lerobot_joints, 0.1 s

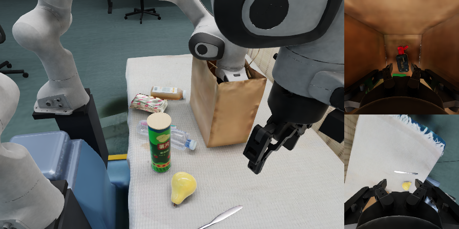R joints -1 0 -11 -116 0 116 5, 538 -371 318, -1 0 -100, -89 -45 1, 85. L joints -13 33 -7 -107 6 139 18, 602 34 83, 0 1 -100, -100 -6 0, 55. Camera 330 -603 636, 10 75 -65, 99 -13 0
{"right_j1.pos": -1.5, "right_j2.pos": 0.1, "right_j3.pos": -11.3, "right_j4.pos": -115.7, "right_j5.pos": -0.3, "right_j6.pos": 115.5, "right_j7.pos": 5.3, "right_grip.pos": 100, "left_j1.pos": -13.2, "left_j2.pos": 32.7, "left_j3.pos": -7.0, "left_j4.pos": -106.6, "left_j5.pos": 5.9, "left_j6.pos": 138.6, "left_j7.pos": 18.1, "left_grip.pos": 65}

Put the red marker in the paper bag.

{"right_j1.pos": -1.5, "right_j2.pos": 0.1, "right_j3.pos": -11.3, "right_j4.pos": -115.7, "right_j5.pos": -0.3, "right_j6.pos": 115.5, "right_j7.pos": 5.3, "right_grip.pos": 100, "left_j1.pos": -13.2, "left_j2.pos": 32.2, "left_j3.pos": -7.0, "left_j4.pos": -106.5, "left_j5.pos": 5.8, "left_j6.pos": 138.1, "left_j7.pos": 18.1, "left_grip.pos": 65}
